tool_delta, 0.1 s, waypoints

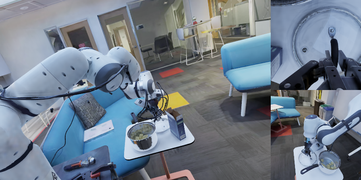R -10 564 935, 0 100 0, -51 1 86, 16. Camera 624, -9 32 94, 96 28 0

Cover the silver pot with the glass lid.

R500500500500500500484
